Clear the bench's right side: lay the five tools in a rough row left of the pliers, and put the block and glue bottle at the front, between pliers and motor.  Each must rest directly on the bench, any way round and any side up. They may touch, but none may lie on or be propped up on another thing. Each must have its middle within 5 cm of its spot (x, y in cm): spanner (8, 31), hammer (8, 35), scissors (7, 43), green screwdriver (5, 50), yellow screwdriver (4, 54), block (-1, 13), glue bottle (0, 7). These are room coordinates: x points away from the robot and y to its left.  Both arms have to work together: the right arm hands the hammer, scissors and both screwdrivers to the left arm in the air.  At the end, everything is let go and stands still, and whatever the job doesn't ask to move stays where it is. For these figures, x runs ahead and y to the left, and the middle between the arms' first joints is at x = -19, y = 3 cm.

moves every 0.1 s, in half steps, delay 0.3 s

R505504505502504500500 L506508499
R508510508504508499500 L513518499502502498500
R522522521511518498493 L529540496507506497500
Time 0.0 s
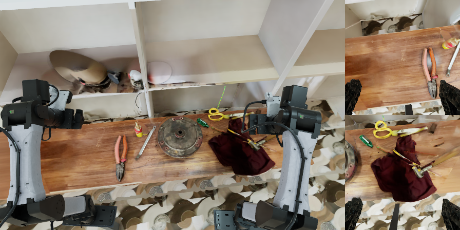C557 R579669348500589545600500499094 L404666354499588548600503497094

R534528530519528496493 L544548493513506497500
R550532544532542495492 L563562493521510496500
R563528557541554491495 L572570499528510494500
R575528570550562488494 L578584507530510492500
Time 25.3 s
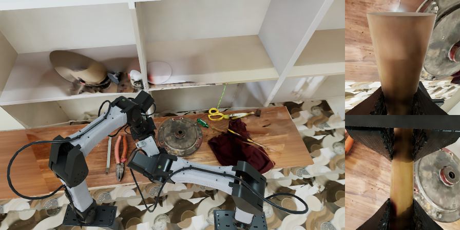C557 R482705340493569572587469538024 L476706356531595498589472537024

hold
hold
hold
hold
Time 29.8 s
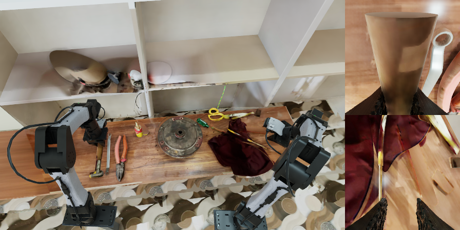C557 R611722367468586539545478587037 L412734361503599487600498506024

R463504502506496528500 L485532486489498506490
R463504502506496528500 L485532486489498506490
R465504502506496528500 L485532486489498506490
R465504502504496528500 L485532486489498506490
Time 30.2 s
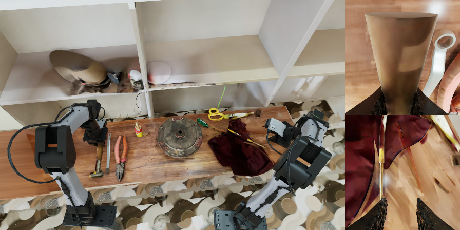C557 R612722366467586538545478587037 L413734361503599487600498506024

R465504502504496528500 L485532486489498506490
R465504502504496528500 L485532486489498506490
R465502502507496526500 L486530489489500504490
R465502502507496526500 L489520494493500503490
R469500503505496524500 L494508499
R469500501505496524500
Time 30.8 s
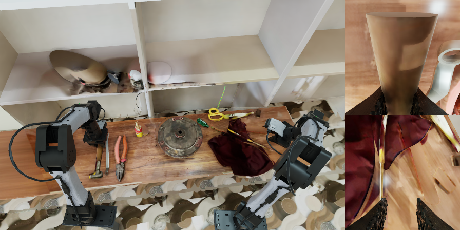C557 R611723366466586538545479587037 L412737360502599484600499506024

R471500502505498522500
R472498504505498522500
R472498504505498522500
R472498504505498522500
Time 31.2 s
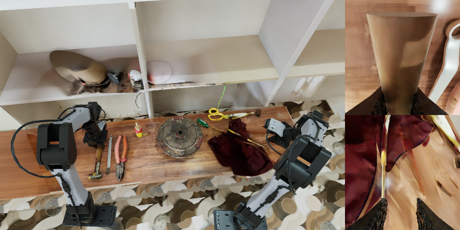C557 R611723366465586538544480587037 L411739360501598482600500507024

R472496504508498520500
R474496505508498520500
R474496505508498520500
R474496505508498520500
R474496505508498520500
R472496504508498520500
R474498505506498520500
R477500503502498517500
R479500502503498515500
R481498502503500513500
